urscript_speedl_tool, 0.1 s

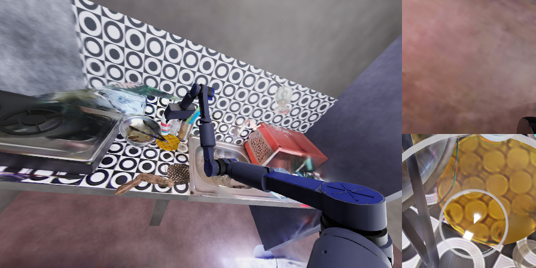R -17 467 696, -22 92 34, 84 0 54, 70. L -456 929 -168, -26 91 33, 79 0 62, 82. Base. Head -41 43. Camera 686, 20 58 79, 95 -32 0

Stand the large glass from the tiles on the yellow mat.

speedl(in_tool([0.047, 0.192, 0.137, -0.17, 0.16, 0.21]), a=5) # right
rq_move(79) # right
speedl(in_tool([0.000, 0.000, 0.000, 0.00, 0.00, 0.00]), a=5) # left
rq_move(0) # left
set_base([0.001, 0.000, 0.01])
set_head([0.00, 0.00])
